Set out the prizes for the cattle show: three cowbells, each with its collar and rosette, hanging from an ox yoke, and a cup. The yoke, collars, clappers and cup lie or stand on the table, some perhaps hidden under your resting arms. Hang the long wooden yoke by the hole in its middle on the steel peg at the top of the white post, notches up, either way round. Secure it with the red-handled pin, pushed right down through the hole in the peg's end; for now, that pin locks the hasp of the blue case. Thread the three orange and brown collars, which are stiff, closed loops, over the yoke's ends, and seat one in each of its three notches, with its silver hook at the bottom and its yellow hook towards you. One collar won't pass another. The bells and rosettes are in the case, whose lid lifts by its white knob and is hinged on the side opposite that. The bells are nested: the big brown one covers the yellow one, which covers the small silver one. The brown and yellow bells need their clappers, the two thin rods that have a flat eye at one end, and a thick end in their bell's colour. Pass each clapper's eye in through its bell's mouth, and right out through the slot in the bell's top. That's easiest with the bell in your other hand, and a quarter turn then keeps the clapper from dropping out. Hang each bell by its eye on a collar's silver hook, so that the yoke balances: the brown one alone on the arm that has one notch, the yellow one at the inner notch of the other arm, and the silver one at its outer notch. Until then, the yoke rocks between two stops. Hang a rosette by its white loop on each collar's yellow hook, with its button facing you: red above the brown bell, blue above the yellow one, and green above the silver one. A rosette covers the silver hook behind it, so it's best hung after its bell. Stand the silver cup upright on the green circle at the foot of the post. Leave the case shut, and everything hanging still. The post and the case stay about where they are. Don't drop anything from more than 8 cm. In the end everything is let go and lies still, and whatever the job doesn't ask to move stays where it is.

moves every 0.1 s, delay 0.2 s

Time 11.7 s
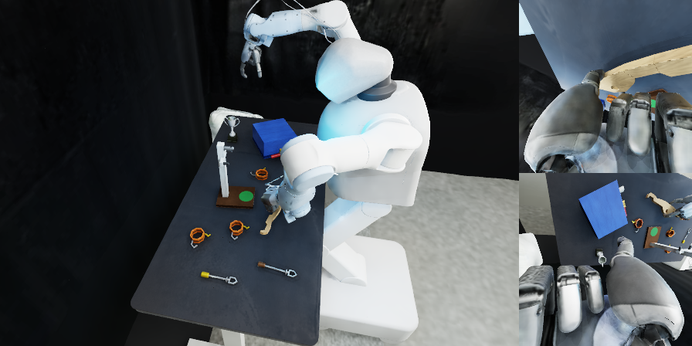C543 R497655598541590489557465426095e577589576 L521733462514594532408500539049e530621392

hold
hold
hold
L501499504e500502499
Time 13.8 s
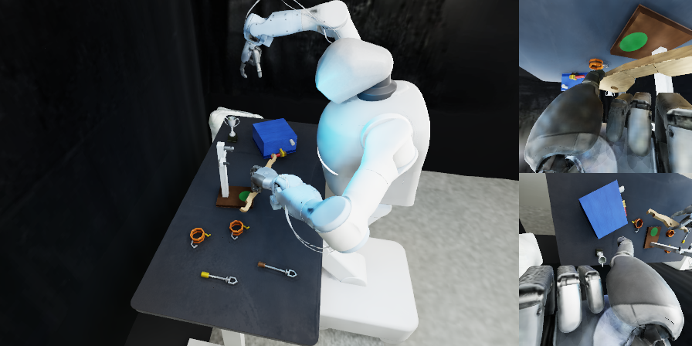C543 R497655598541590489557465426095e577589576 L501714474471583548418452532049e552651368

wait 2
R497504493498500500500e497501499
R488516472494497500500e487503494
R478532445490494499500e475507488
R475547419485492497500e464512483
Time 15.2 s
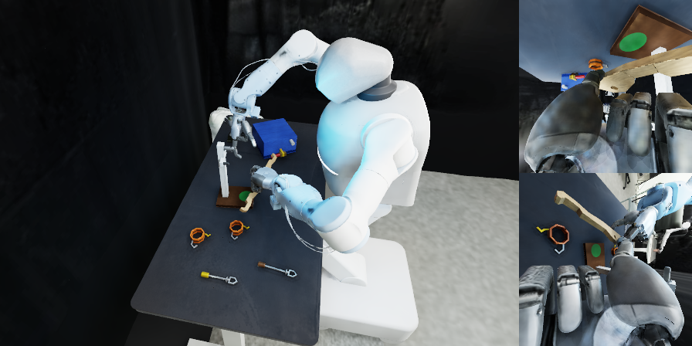C543 R494706502561553442549416476095e544612557 L501714474470583548418452532049e552651368

R507506485497500497500e497507496
R501501498
hold
hold
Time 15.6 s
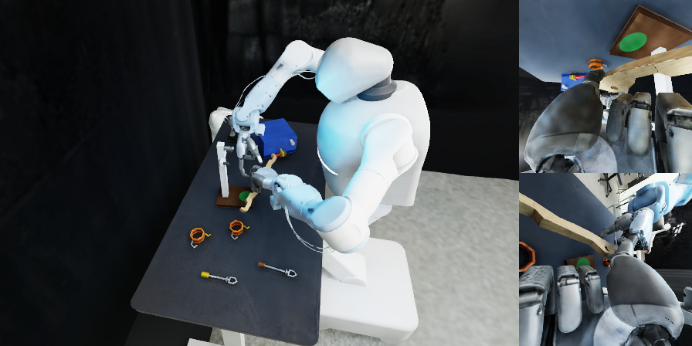C543 R498710491564545437544412482095e541618553 L501714474470583548418452532049e552651368

hold
R500500500500500500460
R500500500500500500460
R500500500500500500469
R500500500500500500482
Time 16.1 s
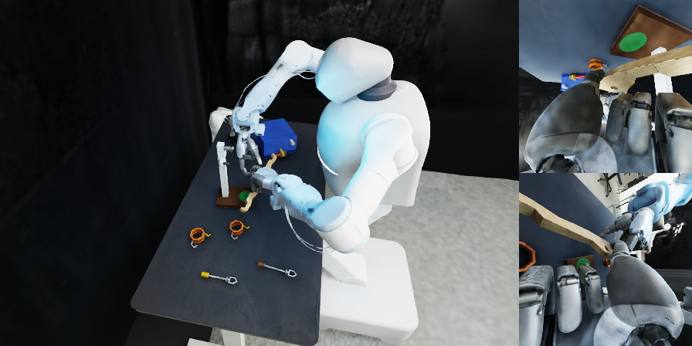C543 R498710491564545437544412482052e541618553 L501714474470583548418452532049e552651368

R500500500500500500495
hold
hold
hold
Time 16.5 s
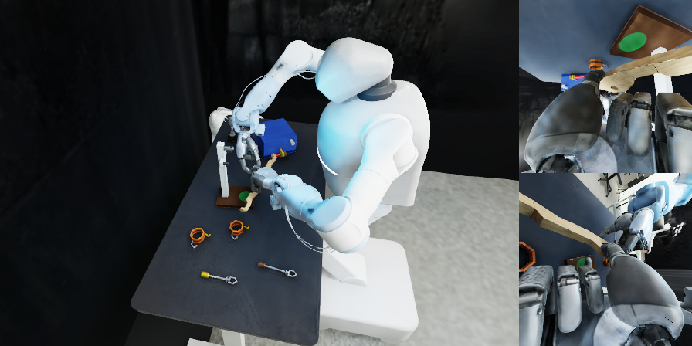C543 R498710491564545437544412482034e541618553 L501714474470583548418452532049e552651368

hold
R503502497
R506504495
R506504495
R505503495
R505503495
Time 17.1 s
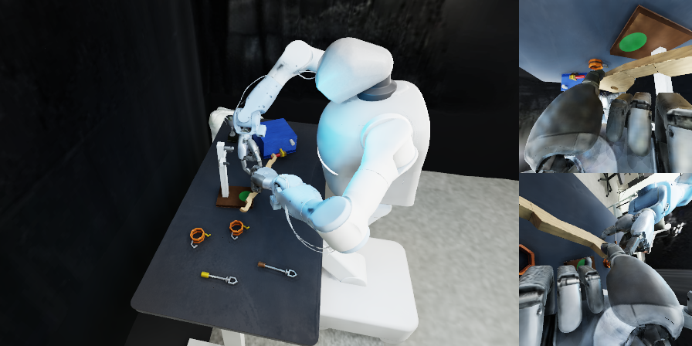C543 R500712490564545437544412482034e541618553 L501714474470583548418452532049e552651368

R505503496
R504502496
R503502497
R503502497
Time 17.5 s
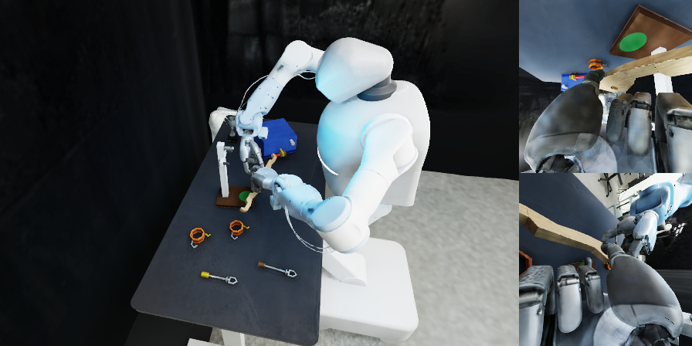C543 R502713488564545437544412482034e541618553 L501714474470583548418452532049e552651368

R503502497500499501500
R503502497
R503501497
R502500498
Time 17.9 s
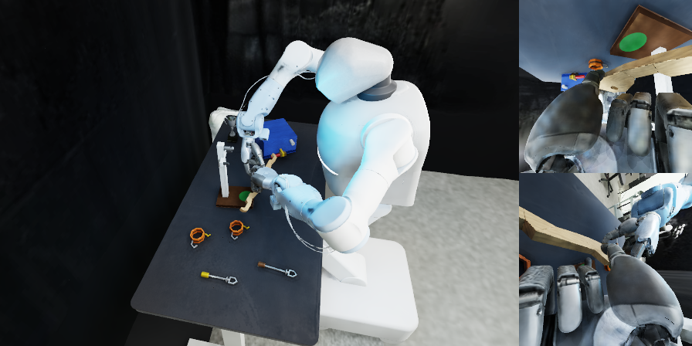C543 R503714487564545438545413482034e541618553 L501714474470583548418452532049e552651368

R501501498
R501501498
R502501497
R503501497
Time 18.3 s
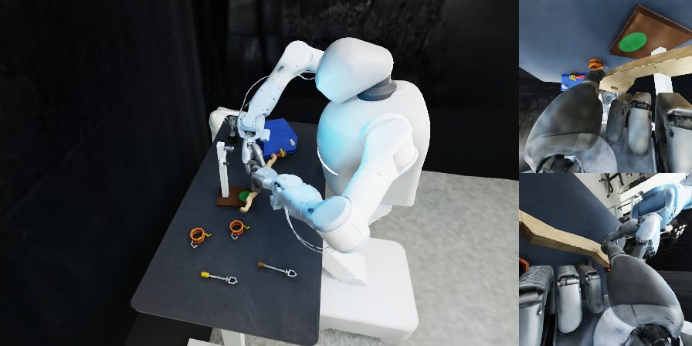C543 R504714486564546438545413482034e540618552 L501714474470583548418452532049e552651368

R503501497
R502501498
R502501497
R502502497
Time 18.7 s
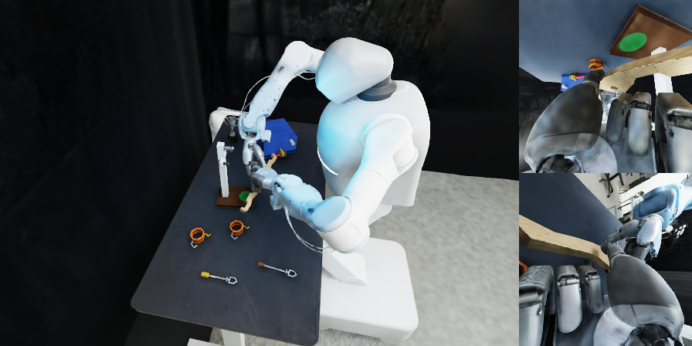C543 R505715486564546438545413482034e540618552 L501714474470583548418452532049e552651368

R501501498500500500466
R501500499500500500466
R501500500500500500492
R500499500500500499492
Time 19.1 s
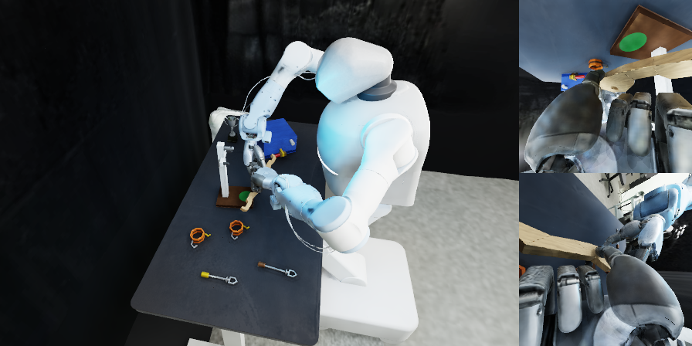C543 R505715485564546438545413482011e540618552 L501714473470583548418452532049e552651368

R500499499500500499492
hold
hold
hold
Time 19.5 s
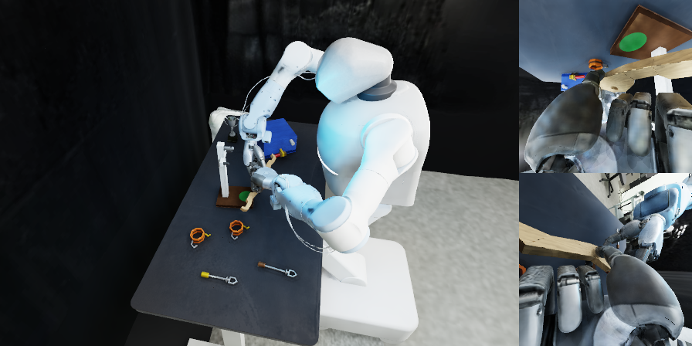C543 R505715485564546438545413482011e540618552 L501714474470583548418452532049e552651368

hold
L500500500500500500528
L500500500500500500528
L500500500500500500522
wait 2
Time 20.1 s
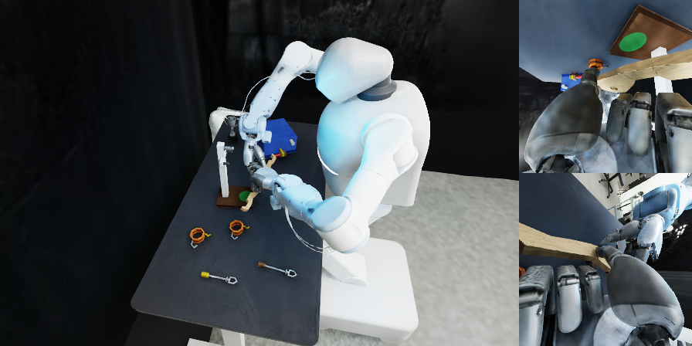C543 R506715485564545438544412482011e540618552 L501714473470583548418452532071e552651367

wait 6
L502490495500503502500e505493493
L510467486499511506500e517477480
L518453479498517509500e528467472
L515463482497513507500e526474478
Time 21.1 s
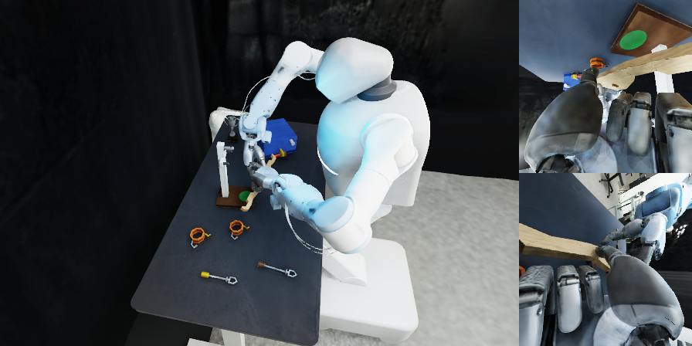C543 R506715485564545438545412482011e540618552 L504707471471582550423449539071e555647365

L506483491498504503500e513489491
L501497498
L500500499
hold
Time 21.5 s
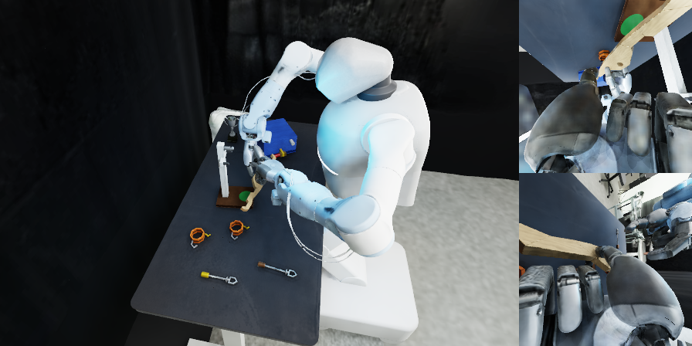C543 R506715485564545438545412482011e540618552 L508698467472581551431446548071e561640358

hold
hold
L493489501501503505500e499497500
L478463502502510516500e498489500
L467435500501516528500e498481499
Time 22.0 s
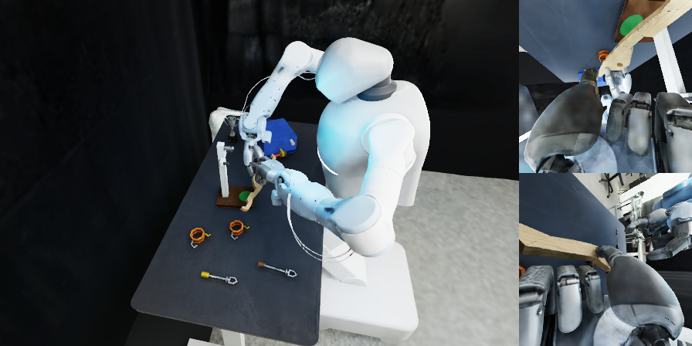C543 R506715485564545438545412482011e540618552 L507696467471580552434444549071e561638358

L468423496499519534500e500478498
L477431493497517531500e502480498
L487455494496511521500e502487499
L495482497498504508500e501495499
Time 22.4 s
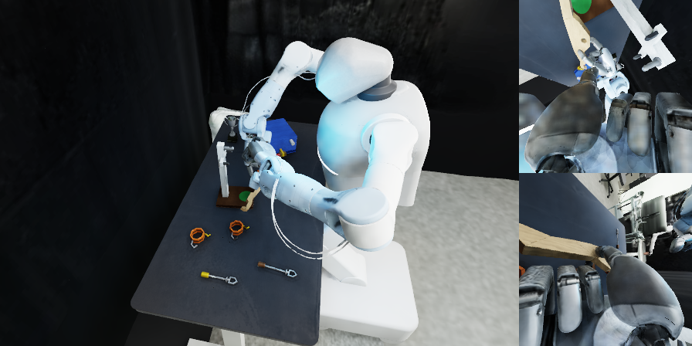C543 R506715485564545438545412482011e540618552 L495668466454563562479424562071e561632358

L499496499
hold
hold
hold
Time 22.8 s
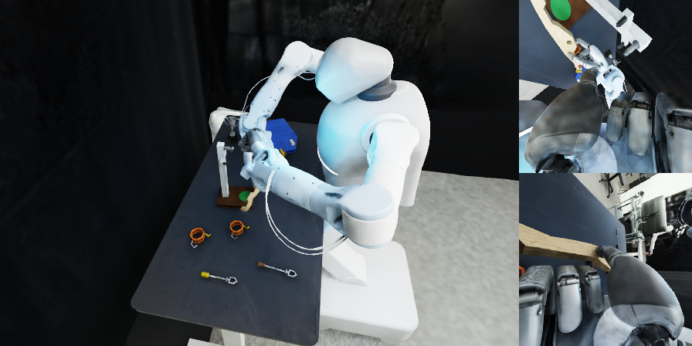C543 R506715485564545438545412482011e541617553 L493663465451561563487424564071e561630357

R500497501502499504492e502495503
R498489502507495513492e507484509
R493475502512492524492e514472514
R487459498513491533492e520465517
R484448493510492537492e523466518
R485446490506494534492e522472515
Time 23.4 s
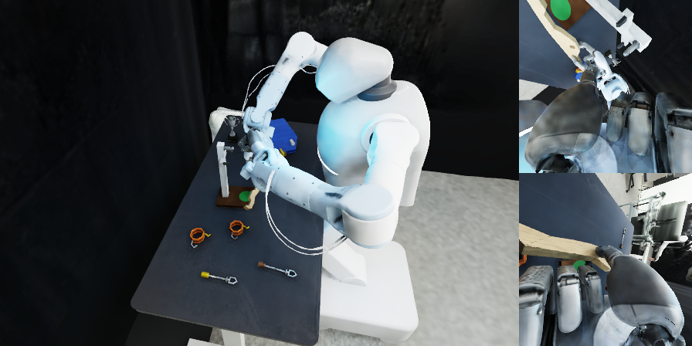C543 R503705485549574454573436476011e546609557 L493663465452561563487424564071e561630357

R491462491503497522492e515483509
R496484496501499508492e506494503
R500497500
hold
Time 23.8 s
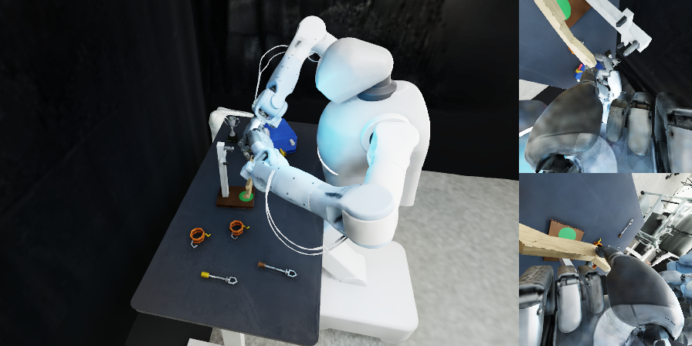C543 R499689481524589462591466478011e552600561 L493663465452561563487424564071e561630357

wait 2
R488494503500498506492e502497500
R463479509501493520492e506488498
R450466513502488529492e509482495
R464471510503489523492e508486496
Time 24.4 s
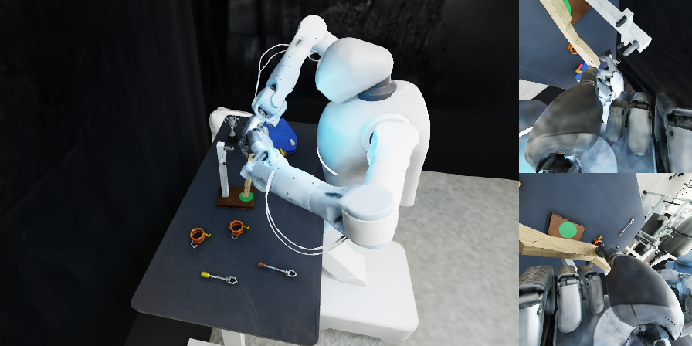C543 R491685483513592463596479483011e553598561 L493663465452561563487424564071e561630357

R486487504502496510492e503494498
R498498500
hold
hold
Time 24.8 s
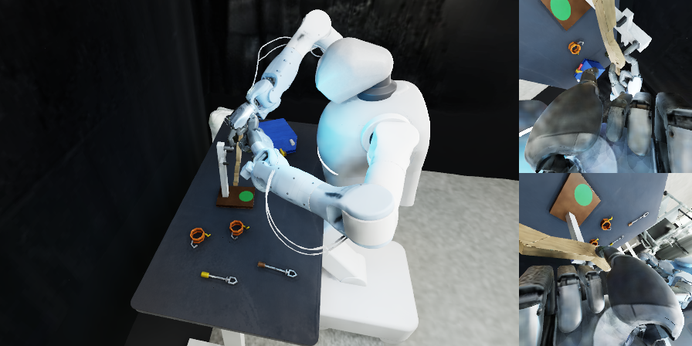C543 R483678486497594467600500491011e555594560 L493663465452561563487424564071e561630357

hold
R498500500500501500492
R496501500500502501492
R496501500499503501492
R496500500499503501492
R496500500500502501492
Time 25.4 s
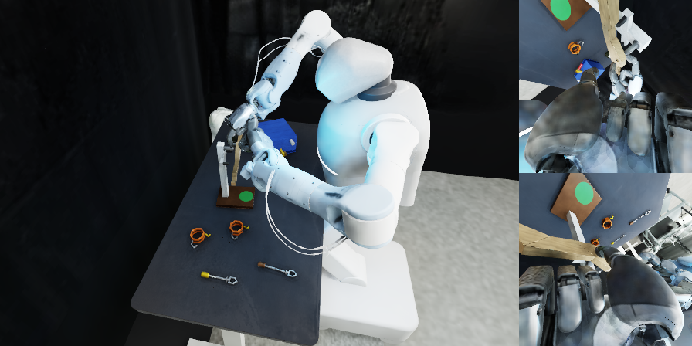C543 R481678486495594466599501489011e555594559 L493663465452561563487424564071e561630357

R497500500
R497500500
R497501500e500496494
R498501500e500495493
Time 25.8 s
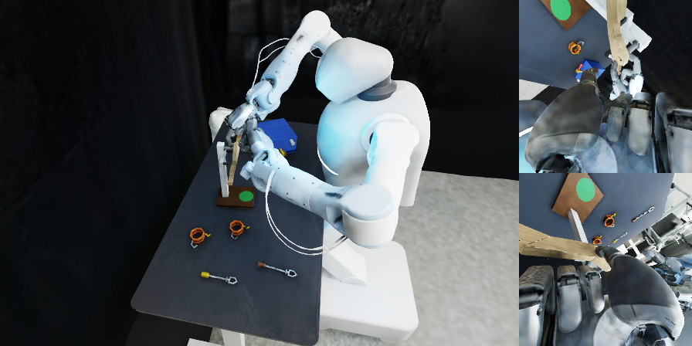C543 R480678486494594466599502487011e554594558 L493663465452561563487424564071e561630357

R497499500
R497499500
R498500500
R497501500
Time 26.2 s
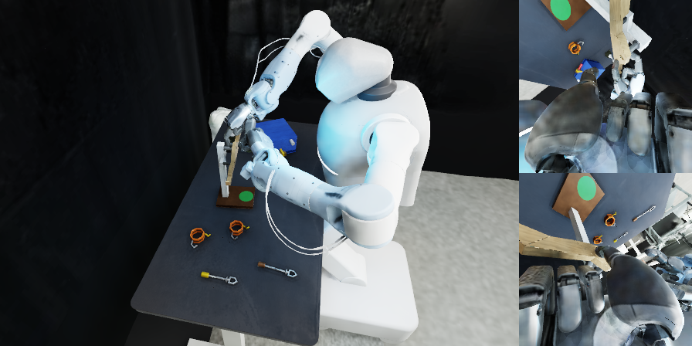C543 R478678486494594466599502487011e554593557 L493663465452561563487424564071e561630357

R498501500
hold
hold
hold
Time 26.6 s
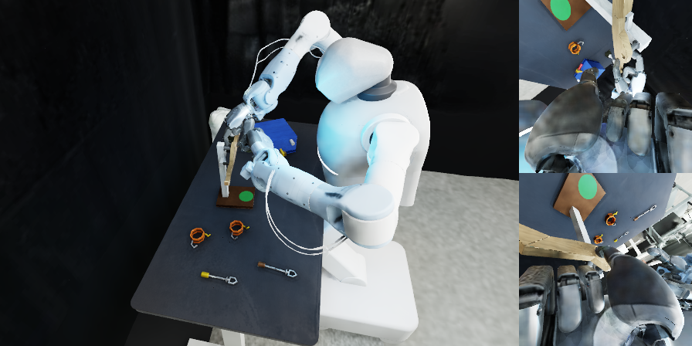C543 R478678486494594466599502487011e553594557 L493663465452561563487424564071e561630357

hold
R497500500
R494500500
R494500500
R496500500500500501492
R496500500
R496500500
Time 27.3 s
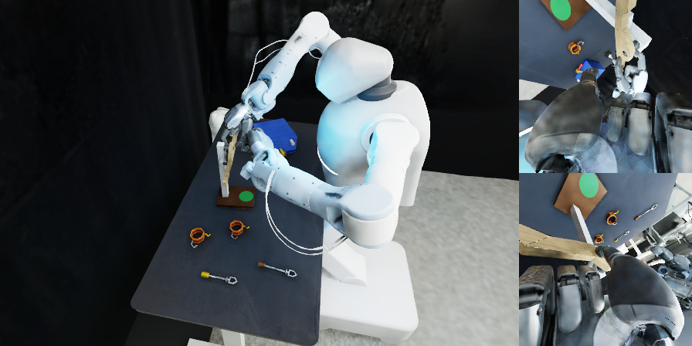C543 R475678486494594466599502487011e553594556 L493663465452561563487424564071e561630357

R496500500
R496500500
R497500500
R497500500
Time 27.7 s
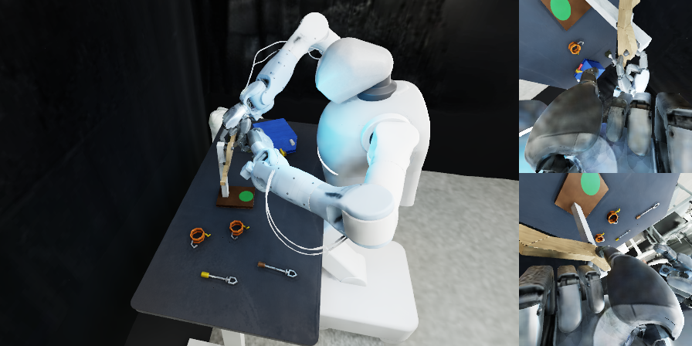C543 R474678486493594466599502487011e552595555 L493663465452561563487424564071e561630357

R497500500501501500492
R497500500
R496500500
R496500500
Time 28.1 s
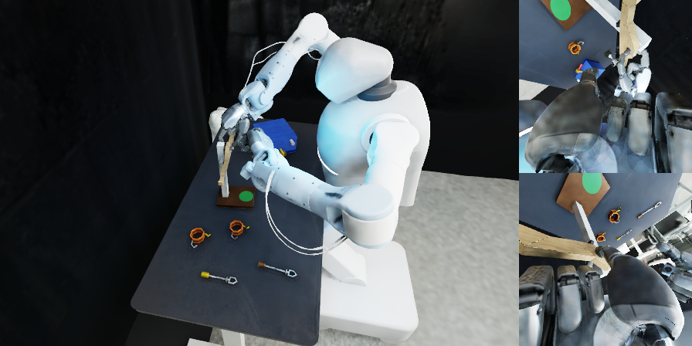C543 R472678487493594467599503486011e551595555 L493663465452561563487424564071e561630357

R497500500
R497500500
R498500500
R499500500500500501526
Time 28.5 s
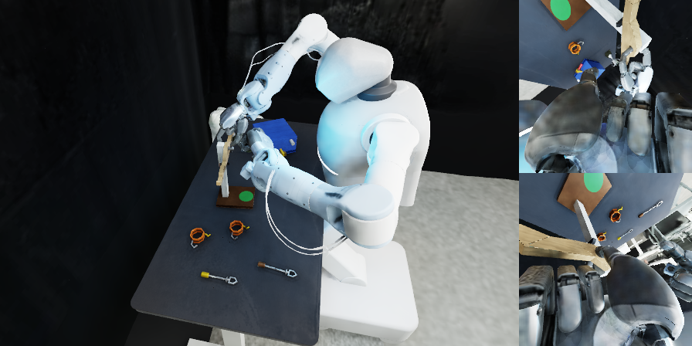C543 R471678487493594467599503486011e551595554 L493663465452561563487424564072e561630357

R499500500500500501526
R499500500500500500516
hold
hold
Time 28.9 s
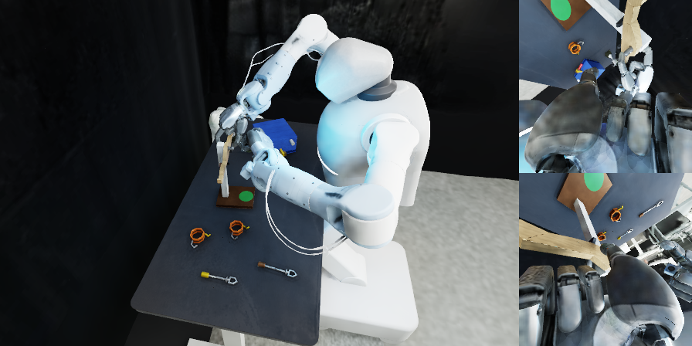C543 R470678487492594467599503486031e551596554 L493663465452561563487424564072e561630357

hold
hold
hold
hold
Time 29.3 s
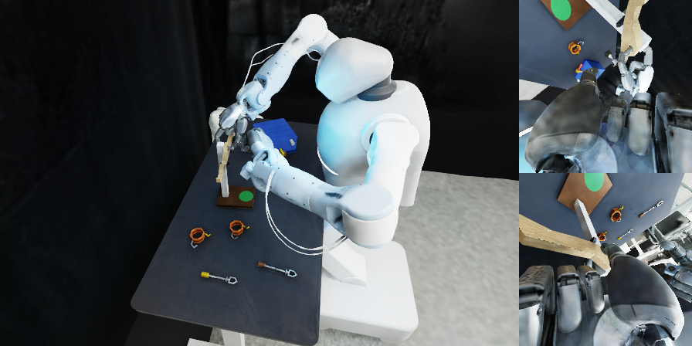C543 R470678487493594467599503486031e551596554 L493663465452561563487424564072e561630357

hold
hold
R503479504e510491507
R511442510e528476518
R513436511e533475519
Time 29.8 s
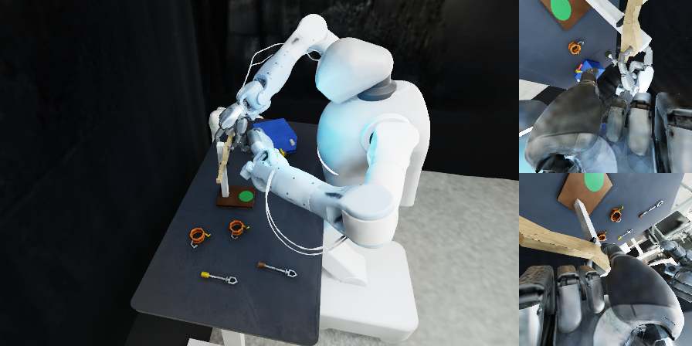C543 R471675487493594467599502486031e553594555 L493663465452561563487424564072e561630357

R506469505e516488509
R501494501
hold
hold
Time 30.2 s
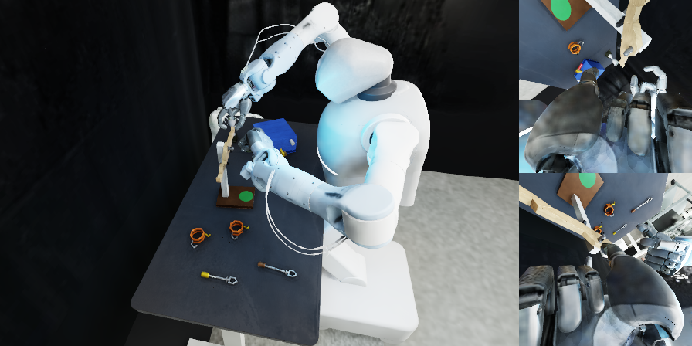C543 R475659490493594467599503486031e560588560 L493663465452561563487424564072e561630357

hold
hold
L499504503e497501502
L498513510499501498500e488504506
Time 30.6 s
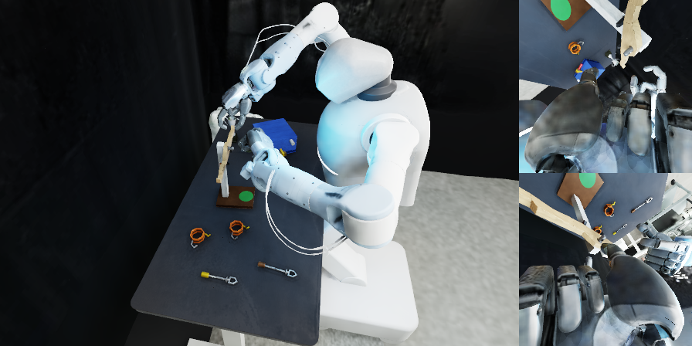C543 R475659490493594467599503486031e560588560 L493663465452561563487424564072e560630358

L498526521497502495500e478508513
L499538532497502494500e469513521
L503547542497503493500e464519528
L509553551496504491500e463526535
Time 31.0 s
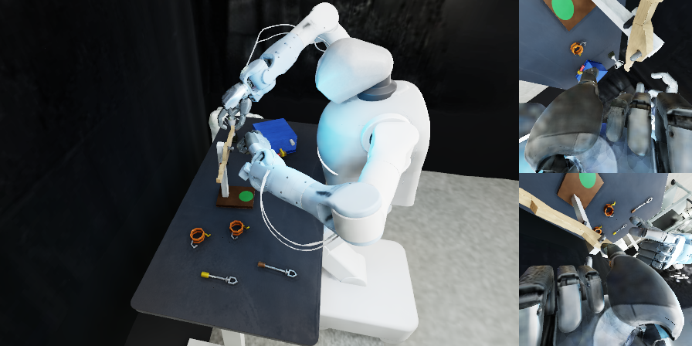C543 R475659490493594467599503486031e560588560 L492673473456565562484427566072e553634364

L516556560497504491500e464533542
L524556564498504492500e470537547
L533553566499504492500e477540550
L539547566500504492500e485541551
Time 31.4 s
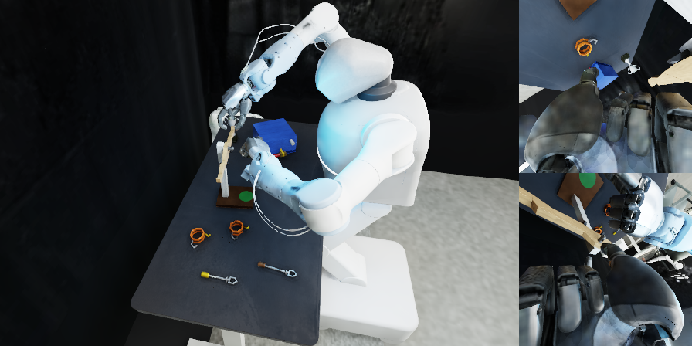C543 R475659490493594467599503486032e560588560 L498697497468573560478433571072e540646380

L541539564500504492500e493539550
L541530558501503493500e499534546
L538521548501502495500e503528539
L531514537501501496500e504520530
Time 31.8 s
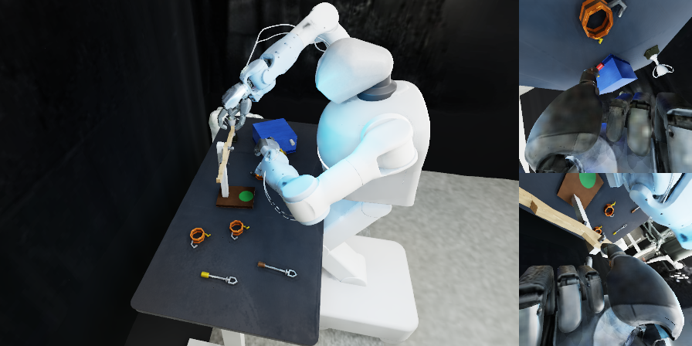C543 R475659490493594467599503486032e560588560 L515714523479576561474435572072e535661400

L518507521501500497500e503511517
L507503508e502505506
hold
hold
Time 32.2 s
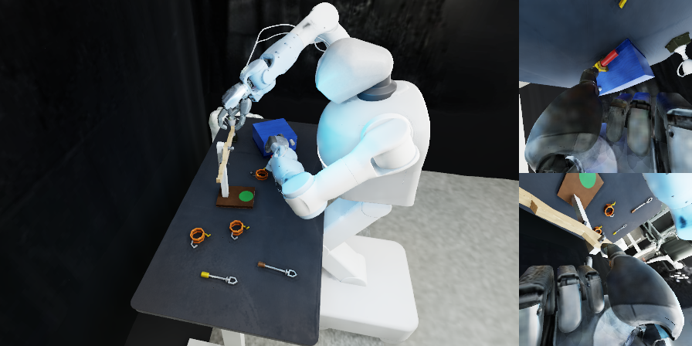C543 R475659490493594467599503486032e560588560 L523718533483577562472436571072e536668409

hold
hold
L500503501500500500460
L500507502500500501460
L500507503500500501481e493491509
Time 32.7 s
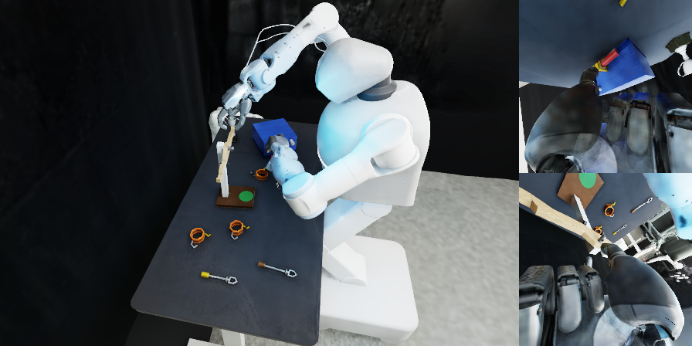C543 R475659490493594467599503486032e560588560 L523719534482577562472436571049e536668410

L500506503e490487511
L498504503
L500505503
L500504503e493490509
